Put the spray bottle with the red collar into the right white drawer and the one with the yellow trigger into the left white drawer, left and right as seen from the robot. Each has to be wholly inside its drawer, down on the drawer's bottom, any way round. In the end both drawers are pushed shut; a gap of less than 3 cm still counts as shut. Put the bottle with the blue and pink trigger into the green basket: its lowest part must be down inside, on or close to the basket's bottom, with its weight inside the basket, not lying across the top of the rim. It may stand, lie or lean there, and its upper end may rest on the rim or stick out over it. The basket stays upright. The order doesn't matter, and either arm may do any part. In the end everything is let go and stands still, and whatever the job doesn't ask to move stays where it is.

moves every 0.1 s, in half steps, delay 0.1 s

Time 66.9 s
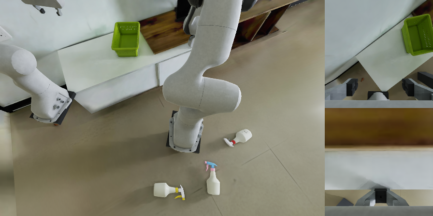C566 R571699460502600496590500544000e550567381 L366619433500600500598500480079e340534320

R499528512
R499528512
R497528512
R500500500
hold
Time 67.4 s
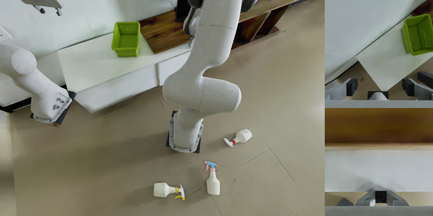C566 R571701460502600496590500544000e550568382 L366619433500600500598500480079e340534320

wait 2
R493510496
R483518492
R483528492
R483538492
R487538485
R491538475
R499538461
R507538446
R518538424
R527538402
R539538378492500500500
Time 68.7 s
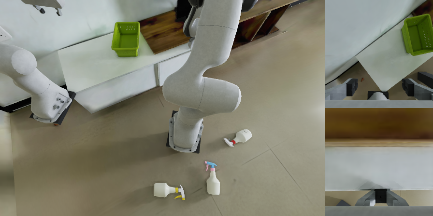C566 R573701458503600499590498544000e551566380 L366619433500600500598500480079e340534320

R547538361491500502500
R555538347491500502500
R559538337491500502500
R562538334491500502500
R562538334492500500500
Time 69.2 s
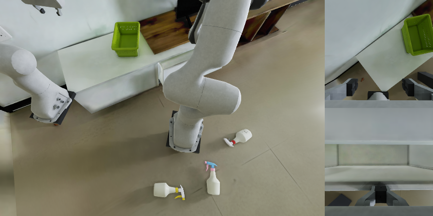C566 R582701439503600499590498544000e556560374 L366619433500600500598500480079e340534320

R562538336492500500500
R559538337492500500500
R557538345491500502500
R554538352491502502500
R546538365491502502500
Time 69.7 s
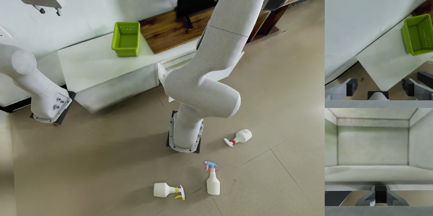C566 R593701416503600499590498544000e563554367 L366619433500600500598500480079e340534320

R541538378491502502500
R533538395493500503500
R528538406493500503500
R521538421493500503500
R516536432493500503500
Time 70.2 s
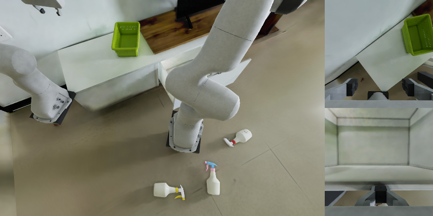C566 R600700402503600499590498544000e568552361 L366619433500600500598500480079e340534320

R509536447493502503500
R502536457493502503500
R500536465493500503500
R498536467493500503500
R497536469493500503500
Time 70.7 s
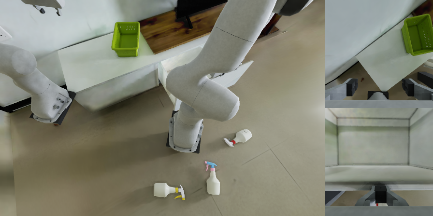C566 R601700399503600498590498544000e569551359 L366619433500600500598500480079e340534320

R497536469493500503500
R497536469493500503500
R497536469493500503500
R497520470493500503500
R496502472493500503500
R500468475493504503540
R505432479493508503540
R545464459496528501540
R583502444498548500540
R611554422500564500531
R622594410500572502517
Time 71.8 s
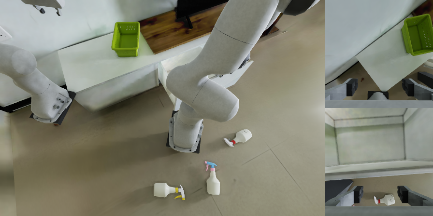C566 R609696392502600496595499530077e573550355 L366619433500600500598500480079e340534320

R626620411502574500500
R626634413502574500500
R619638413502574500500
R613634412502574499500
R608630410504574499500
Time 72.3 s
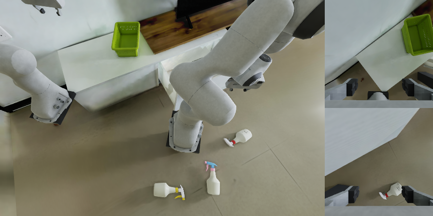C566 R632716372500600496599500487077e591565351 L366619433500600500598500480079e340534320

R603624405504574499500
R598622398505574497500
R594620391505574497500
R587620385505572497500
R582620382505572497500
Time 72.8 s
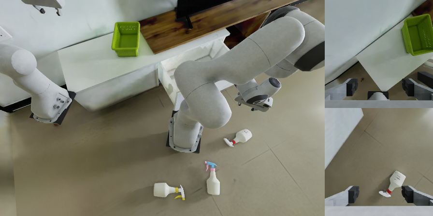C566 R649735349499600497585500447077e607584340 L366619433500600500598500480079e340534320

R574620380505570497500
R570618379505570497500
R556606392503562497500
R547596406503556497500
R534576434502544499500
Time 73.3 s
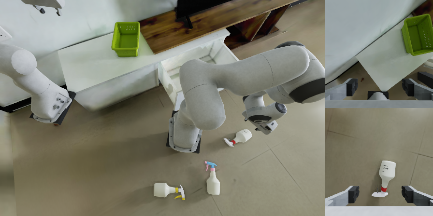C566 R660753324500600499560499420077e615601326 L366619433500600500598500480079e340534320

R527558457502536499500
R519538482504524501500
R513524499504518501500
R507516506501514502500
R504512507501512502500
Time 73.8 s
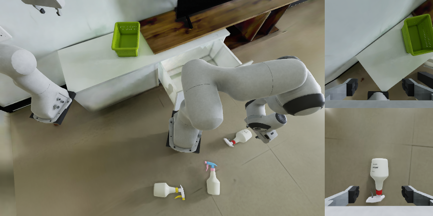C566 R663759318501600499550499414077e616609320 L366619433500600500598500480079e340534320

R501512504501510502500
R501512504501510502500
R501512502500506502500
R501510502
R502506500
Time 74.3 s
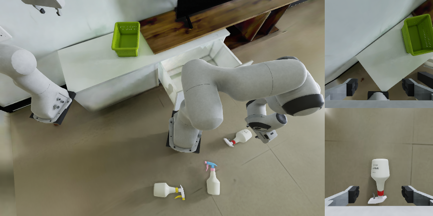C566 R663760318500600501547501412077e616610321 L366619433500600500598500480079e340534320

hold
hold
R499498496
R499496496
R499496496
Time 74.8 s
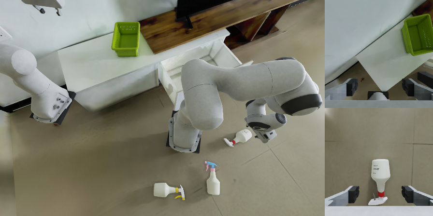C566 R664760319500600500547500412077e616611321 L366619433500600500598500480079e340534320

R499496498
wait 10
R498508500
R499518498
R499536498
R499554496
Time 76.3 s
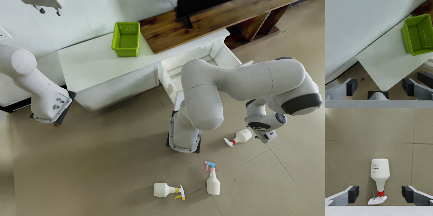C566 R663761318499600500547500412077e616612321 L366619433500600500598500480079e340534320

R501576494
R504594493501498496500
R508606492
R510610492
R514606493
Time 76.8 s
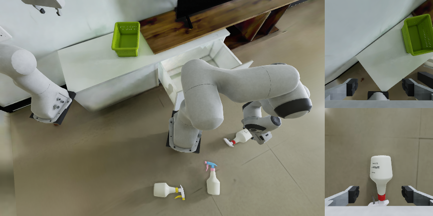C566 R661772318498600499547500412077e615622321 L366619433500600500598500480079e340534320

R516600494
R515588495
R515578495
R515562495
R514552495
